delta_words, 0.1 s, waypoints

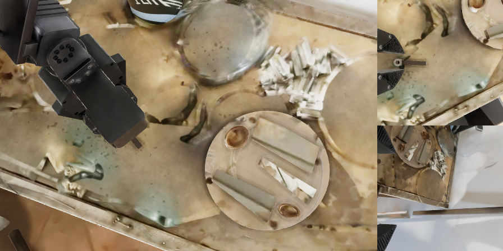R 178 545 -25, 6 60 80, 100 1 -8, 103. L -184 674 220, 6 100 -8, -77 0 -64, 26. Camera 707, -11 95 29, 99 12 0

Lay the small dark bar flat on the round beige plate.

L down 13 near 3 tipright 1 open 1
